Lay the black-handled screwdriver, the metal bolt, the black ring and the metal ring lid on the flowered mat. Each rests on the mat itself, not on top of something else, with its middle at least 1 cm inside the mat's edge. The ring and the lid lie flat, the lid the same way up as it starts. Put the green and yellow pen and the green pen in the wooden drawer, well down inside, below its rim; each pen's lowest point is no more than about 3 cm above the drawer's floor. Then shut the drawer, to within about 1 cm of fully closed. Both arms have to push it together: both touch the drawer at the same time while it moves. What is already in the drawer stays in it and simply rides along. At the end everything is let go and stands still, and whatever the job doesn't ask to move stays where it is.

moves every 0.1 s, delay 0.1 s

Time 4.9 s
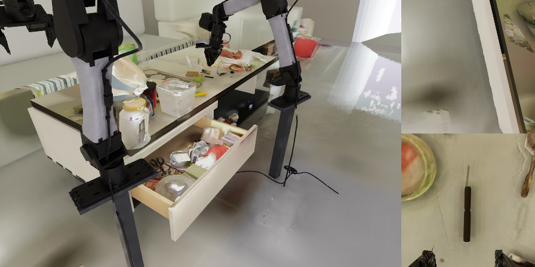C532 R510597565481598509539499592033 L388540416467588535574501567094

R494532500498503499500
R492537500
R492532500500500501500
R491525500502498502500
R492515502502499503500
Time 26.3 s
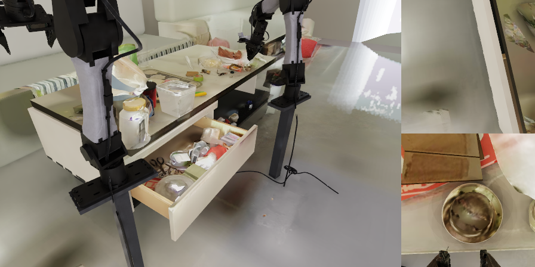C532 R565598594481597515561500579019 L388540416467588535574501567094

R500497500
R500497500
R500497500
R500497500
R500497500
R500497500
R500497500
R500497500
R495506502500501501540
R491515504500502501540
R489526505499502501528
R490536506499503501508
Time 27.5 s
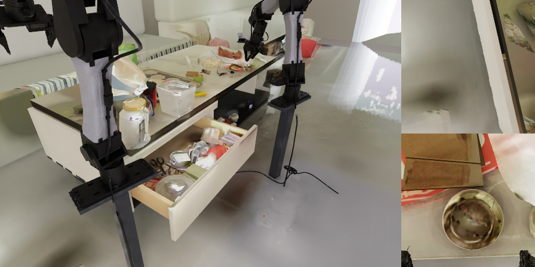C532 R564599595481597516561499579060 L388540416467588535574501567094

R495537505498503500500
R498532505499503500500
R500521506501502500500
R503515506502501500500
R503511505
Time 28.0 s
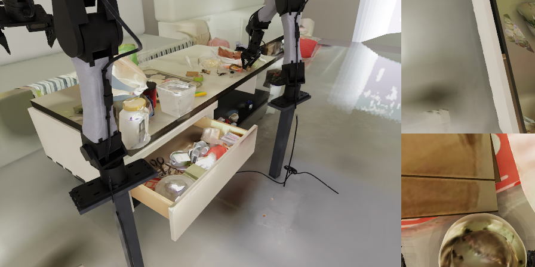C532 R562610595481597515561500579066 L388540416467588535574501567094

R503508504
R503507503
R503507501
R504507501
R504508500
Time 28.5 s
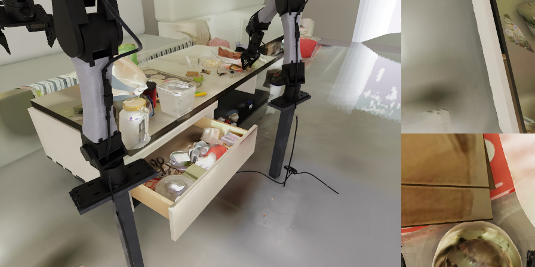C532 R562611596480596517561498579066 L388540416467588535574501567094

R504508500
R504508500
R504507500
R504508500
R504508500
R504508500
R504508500
R504508500
R504506500
R502503500
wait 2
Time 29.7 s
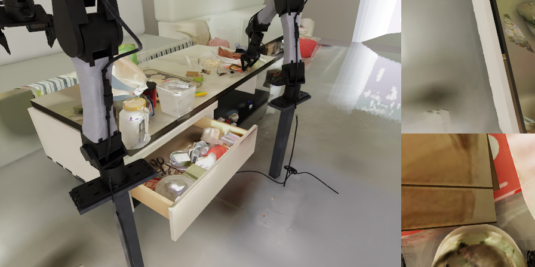C532 R562612596480597516561499579066 L388540416467588535574501567094

R502500501
R502500500
hold
R501500500500500500472
R502500500500500500472
R502500500500500500485
R502500500499500500493
R501500500499500500493
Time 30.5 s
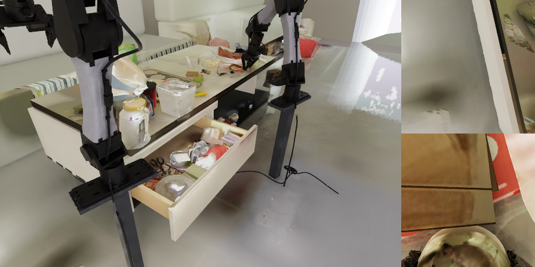C532 R562612596480597516561499579045 L388540416467588535574501567094

R502500500499500500493
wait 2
R501474500501500500490
R501448500503500501490
R501430500503501501490
R501417500505501501490
R502433498504501501490
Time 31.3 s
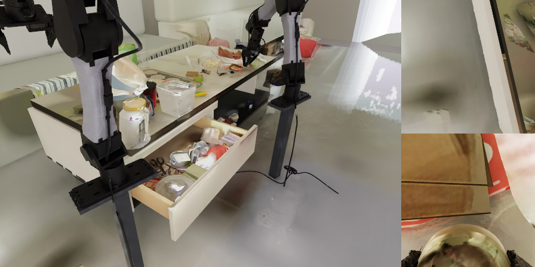C532 R562604597480597516561499579045 L388540416467588535574501567094

R504458493
R505493492497501499490
R504513495496501498490
R503511498497501499490
R503511497497501499490
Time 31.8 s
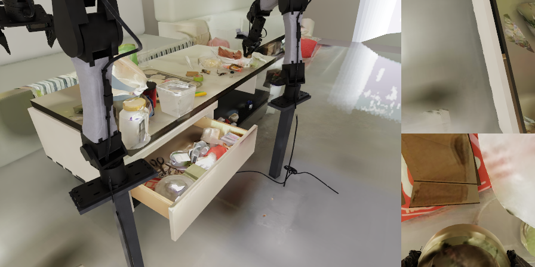C532 R562595597480596517561499580045 L388540416467588535574501567094

R503505499
R503500500
R502499501
R502499500
R502499501
R502499501
R502499500
R502499501
R502499500
R502499501
R502499501
R494489494504502498490
R485479487507503497490
R464476472507502498490
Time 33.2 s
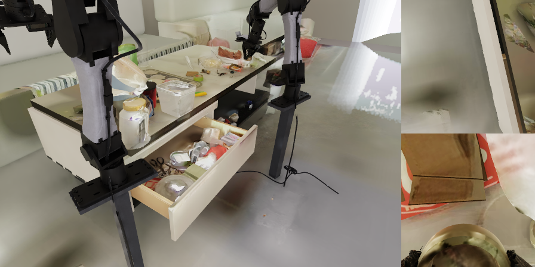C532 R561599594482597514561500579045 L388540416467588535574501567094

R444470462509500501490
R432471456509500503490
R431476454508502504490
R429485458506504503490
R426490461505505503490
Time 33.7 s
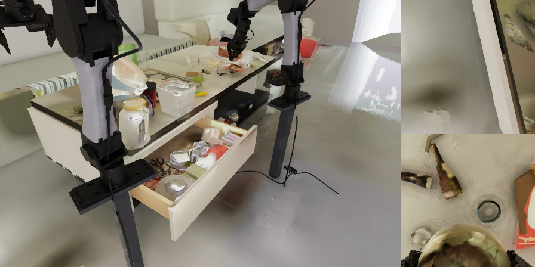C532 R537594577479596516554498584045 L388540416467588535574501567094

R425491460506505504490
R425491461506505504490
R429491458505506502490
R434491455504506500490
R434491455504506501490
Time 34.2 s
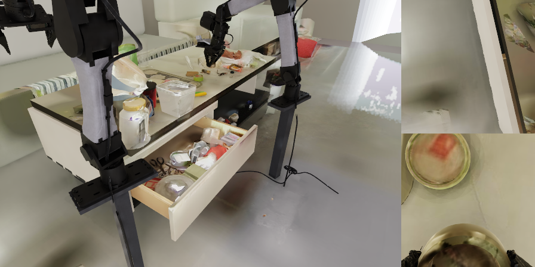C532 R507595554477596515549498587045 L388540416467588535574501567094

R435494454504505501490
R437507464504506502490
R438519473504506503490
R464533483500506500490
R484539489497505498490
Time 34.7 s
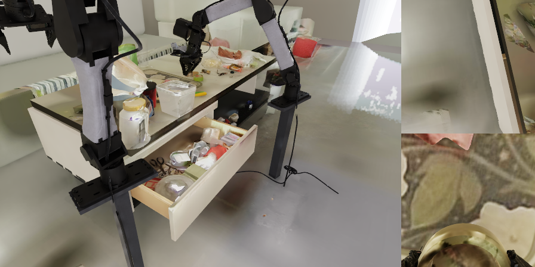C532 R481601535476596514547499588045 L388540416467588535574501567094

R496526499498504499490
R497516504500502500490
R497508504
R497503504
R498501503
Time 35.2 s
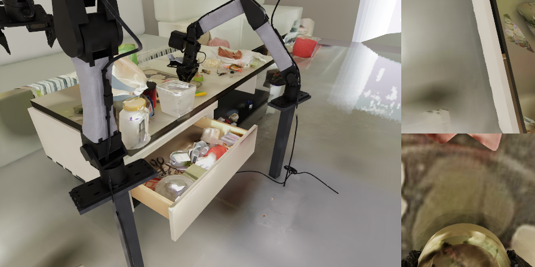C532 R479611533479597512548499588045 L388540416467588535574501567094

R498501502
R499501502
R499501502
R499501502
R500501502
R500501502
R500501502
R499501502
R499501502
R499500502
R500500502501501500515
R500500502501501500515
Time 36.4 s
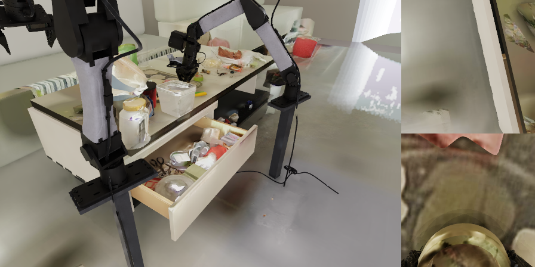C532 R479611533479597512548499588046 L388540416467588535574501567094

R500500502501501500512
hold
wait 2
R501472505504503502500
R503443509507505504500
R519429512505503504500
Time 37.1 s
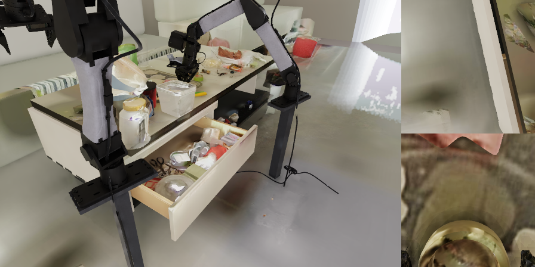C532 R479611533479597513549499587059 L388540416467588535574501567094

R533417515502500505500
R554426530501501504500
R571448542499502500500
R583476547498503496500
R582489545497502494500
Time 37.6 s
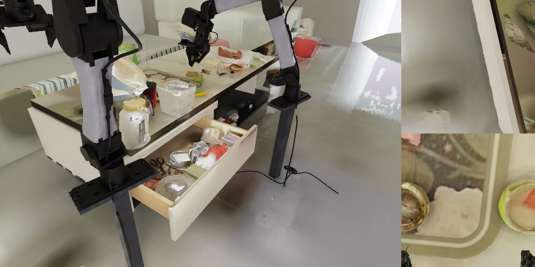C532 R494590546476595517555499584059 L388540416467588535574501567094

R577490541497500495500
R572484541497499498500
R568475545499498500500
R566470547501498501500
R561493544500496500500
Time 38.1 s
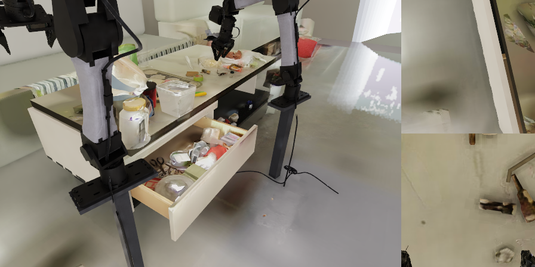C532 R525590569484598515564498577059 L388540416467588535574501567094

R554514541498495499500
R532523525499494500500
R514532509498493500500
R499523498499493501500
R492508499501494503500
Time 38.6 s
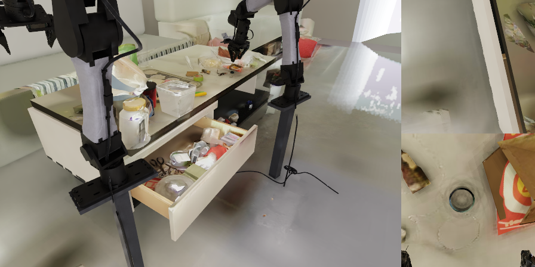C532 R545597582488599512565498576059 L388540416467588535574501567094

R492497502502495503500
R493496501501496503500
R494496499500496502500
R494496498500497502500
R495496499500497502500
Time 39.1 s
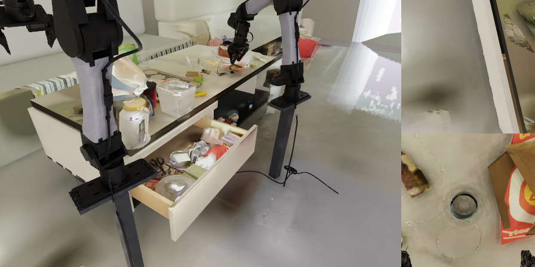C532 R544599583487598513563498577059 L388540416467588535574501567094

R495496499500497502500
R495496499500497502500
R495496499500498502500
R495496499500498502500
R495496499
R496496499
R496496499
R496496499
R496496499
R496496499
R496496499
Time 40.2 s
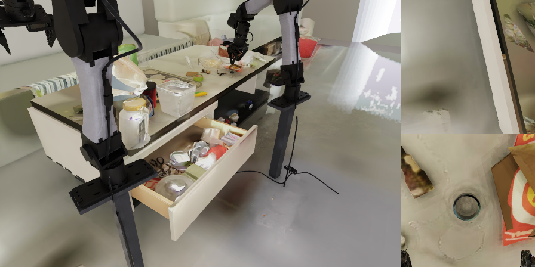C532 R544599582486598512563499578059 L388540416467588535574501567094

R497496500
R497496500
R497496500
R498496500
R498496500
R498497500
R498496500
R498497500
R498497500
R498500504503522499479
R498504507504545497479
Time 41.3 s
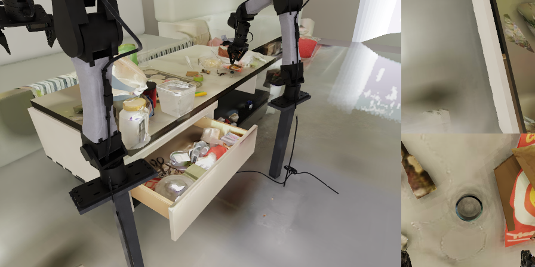C532 R543599582485598512564500577050 L388540416467588535574501567094

R495503513506563499489
R495503517507573501500
R501516513505564499500
R506526509504553498500
R507528507504535498500
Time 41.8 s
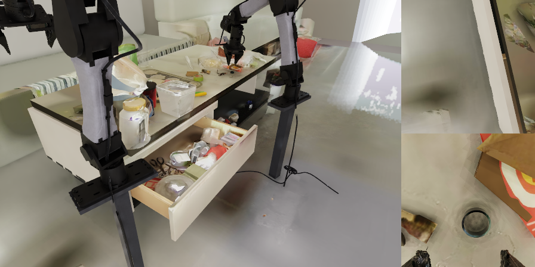C532 R540603583496598519597499526039 L388540416467588535574501567094

R508528506504522498500
R506524503502511499500
R503520502500505500500
R502512503
R503508502
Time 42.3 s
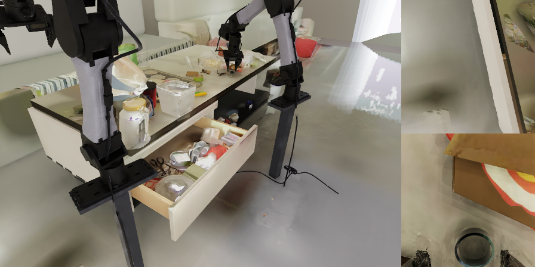C532 R540611584499598520600499506039 L388540416467588535574501567094

R504506501
R505505500
R506505499
R506505499
R506505499
R506505499
R506505499
R506506499
R506505499
R506505499
R505505500
R509504502501504497500
R512503504503506495500
R512503504503506495500
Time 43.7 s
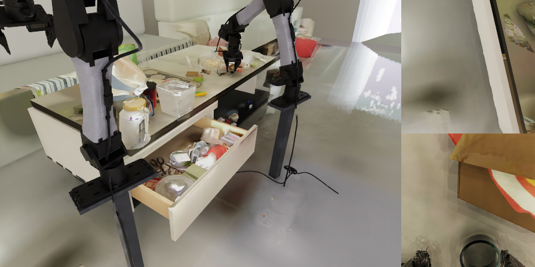C532 R539612584499598520600500505039 L388540416467588535574501567094

R512502504503505495500
R507503501501502497500
R503503498499500500500
R503503498
R503503498
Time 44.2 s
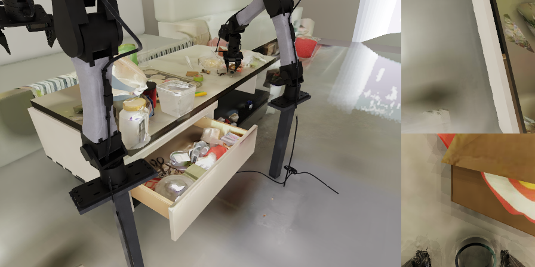C532 R540612584499598521600500504039 L388540416467588535574501567094

R504502499
R504502499
R503502500
R503501500
R503501500
R503501500
R503501500
R503501500
R502501500
R502501500
R502501500
R502501500
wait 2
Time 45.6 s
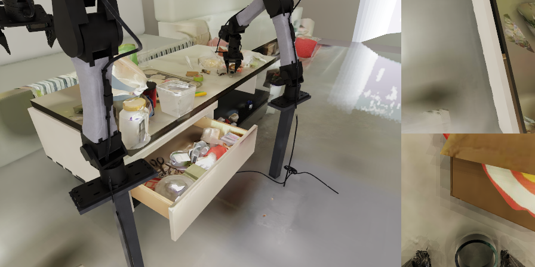C532 R540613584499598520600500504039 L388540416467588535574501567094

hold
R507495504501500496500
R512491507501500493500
R512491507501501493500
R509491508501501495500
R502497505501500499500
R497502502500500502500
R497502502
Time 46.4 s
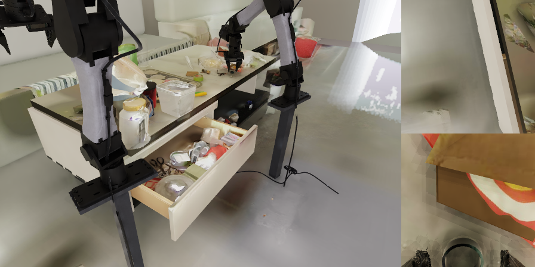C532 R542612585502598521600497504039 L388540416467588535574501567094

R498502501
R499503500
R499503500
R499503500
R500503499
R500502499
R500502500
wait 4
R500501500499500501474
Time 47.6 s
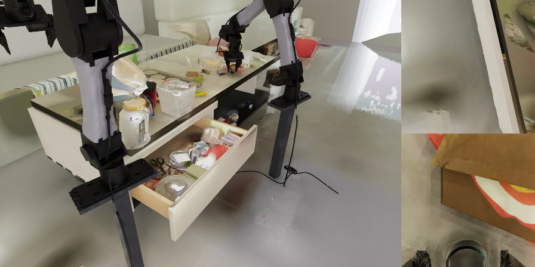C532 R541613585501598521600498504039 L388540416467588535574501567094

R500501500499500501474
R500500500500500501485
R499500500500500500493
R500500500500500500493
R500500500500500500493
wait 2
R499474500501500501490
R499448500503500502490
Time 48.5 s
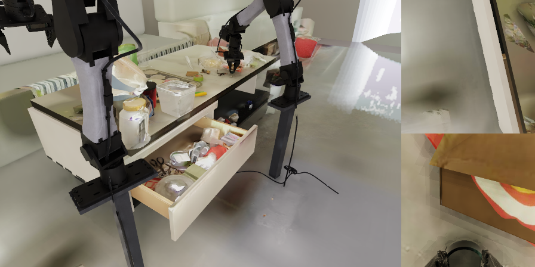C532 R541613585500598520600499504020 L388540416467588535574501567094

R499430500503500502490
R499416500504500503490
R501433498504500502490
R505458493
R507493491497500498490
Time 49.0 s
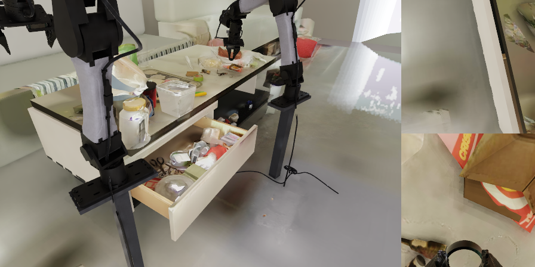C532 R539595587497597524600502504020 L388540416467588535574501567094

R505512495496500497490
R503511498498500498490
R503510497498500498490
R502505498
hold
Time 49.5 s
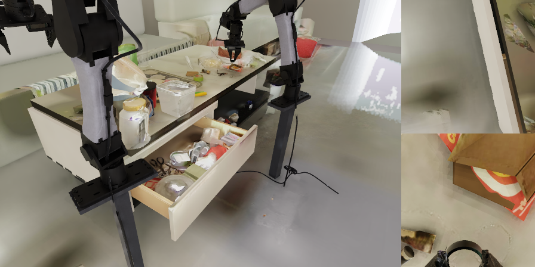C532 R541598585500598520600499504020 L388540416467588535574501567094

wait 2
R488488491503495501490
R476477481505489503490
R458475463505481503490
R442473448506473504490
R430478441505469503490
R426485442504467503490
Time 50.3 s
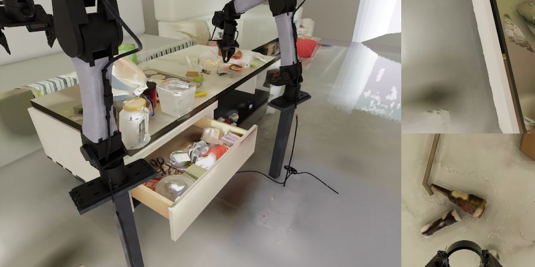C532 R528595573495598521597500524020 L388540416467588535574501567094

R427488442504468503490
R427487443504468503490
R432491439502468501490
R440494434500467498490
R442495434500467498490
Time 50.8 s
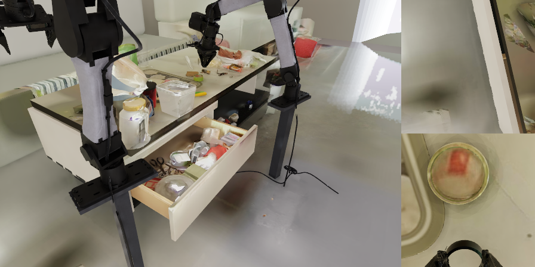C532 R497594546484597519575499566020 L388540416467588535574501567094

R441494434500467498490
R438494435500466500490
R438496434500466500490
R447511441499471498490
R456526448498477495490
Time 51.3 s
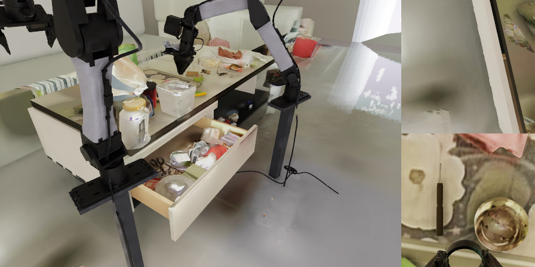C532 R473595523476596513544499590020 L388540416467588535574501567094

R475539466498486494490
R488544481498493494490
R498530494498497496490
R498518500
R498509499
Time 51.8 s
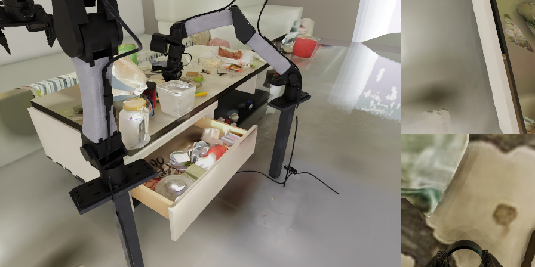C532 R464609514482598508531498595020 L388540416467588535574501567094

R498505498
R498503498
R497501498
R498501498
R499501498
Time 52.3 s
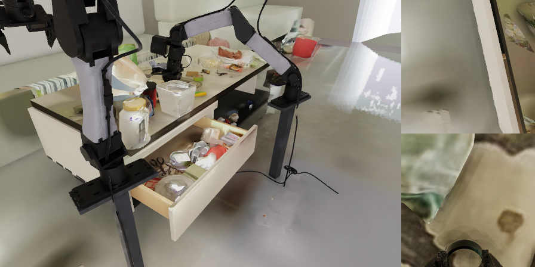C532 R464611514481598508530498595020 L388540416467588535574501567094

R499501498
R499501498
R499501498
R499501498
R499501498
R499501499
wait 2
R500501499500501500515
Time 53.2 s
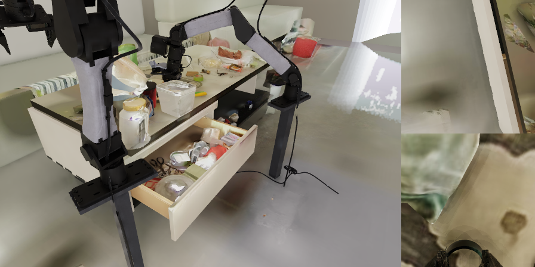C532 R464611513481598507529499596020 L388540416467588535574501567094

R500501499500501500515
R500501500500501500512
hold
hold
hold
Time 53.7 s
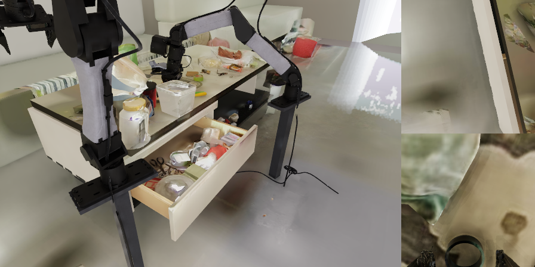C532 R464611513481598507529499596034 L388540416467588535574501567094

R502473499500502502500
R503444499500504505500
R517430507501500504500
R528417516502497505500
R540422535503486508500
R547436552503476510500
R555460560503467507500
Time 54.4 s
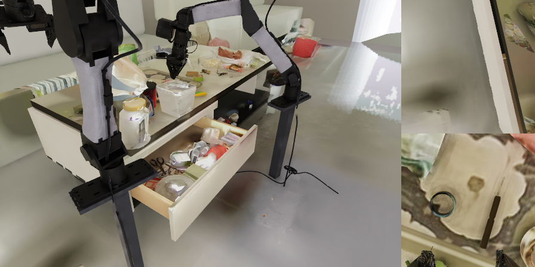C532 R475593522478597506523499597034 L388540416467588535574501567094

R552474561503461507500
R558481551502457504500
R564482543499454502500
R561482544499453502500
R558485546498452502500
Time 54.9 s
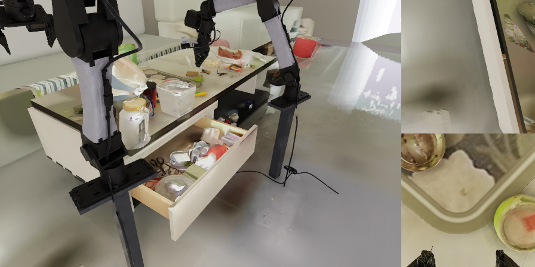C532 R497592547478598497487500599034 L388540416467588535574501567094

R560486545498452502500
R560485544497452503500
R555495538497457502500
R552504531496463501500
R533517513496473501500
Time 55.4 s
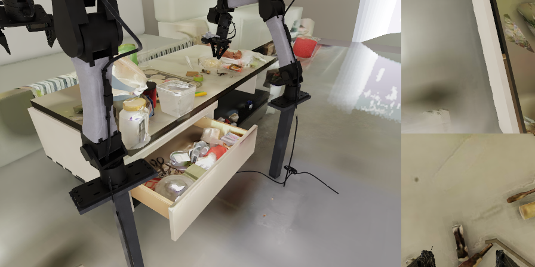C532 R521591573481598489445499584034 L388540416467588535574501567094

R514525502497481502500
R501517493498488503500
R497510491498493503500
R495501494499496503500
R495497494498497502500
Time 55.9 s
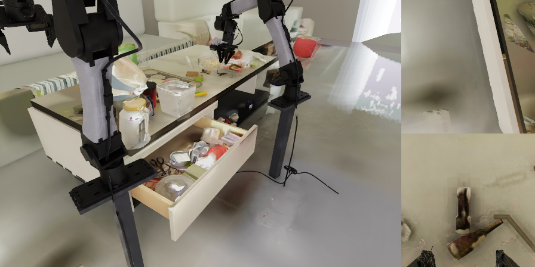C532 R527599577483597485431500573034 L388540416467588535574501567094

R497496492497498501500
R498496491497498501500
R497496491497498501500
R498496491497498501500
R497496491497498501500
R497496491497498501500
R497496491497498501500
R497496491497498501500
R498496491497499501500
R498496492497499501500
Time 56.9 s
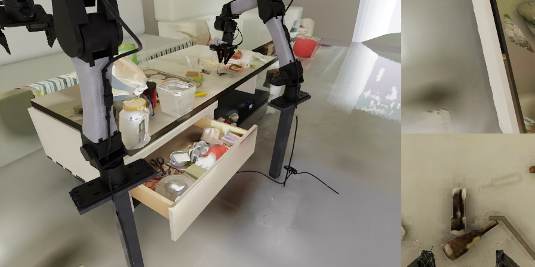C532 R527599577482597485430498572034 L388540416467588535574501567094

R499496492
R499496493
R500497493
R500497493
R500497493
R500497493
R500497493
R500497493
R501497494
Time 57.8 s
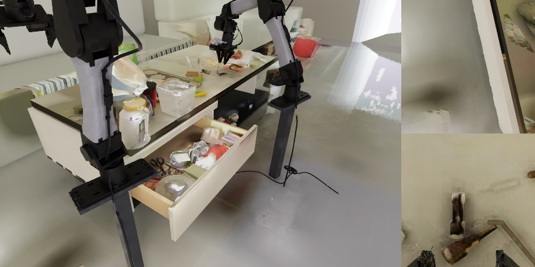C532 R526599577481597484430498572034 L388540416467588535574501567094

R501497495
R502497496
R501497497
R501497498
R501497498
R501497498
R501497498
R501497498
R501497498
R501497498
R501497498
R501497498
R501497499
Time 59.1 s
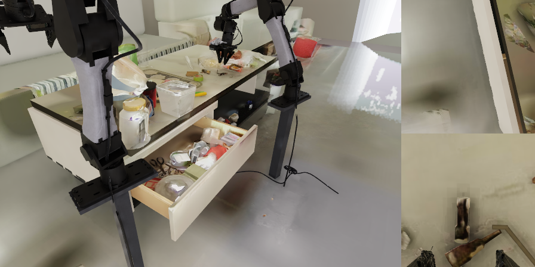C532 R526599576482597483430500571034 L388540416467588535574501567094

R500497499
R500498500
R500498500
R500498501
R496497498503502501495
R492497496505503503495
